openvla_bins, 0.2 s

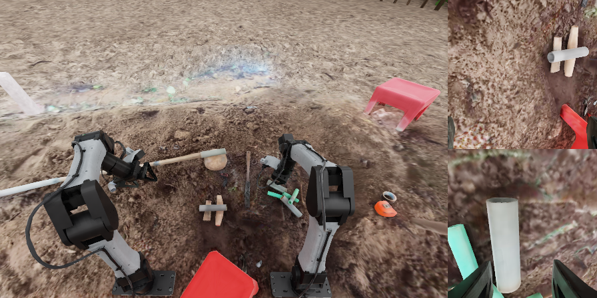R 255 138 889, -2 59 81, 55 -67 50, 46. L -302 124 730, 49 53 69, 87 -30 -39, 96. Camera 835, 2 -66 -75

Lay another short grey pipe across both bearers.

128 134 132 124 128 128 121 128 128 128 128 128 128 249
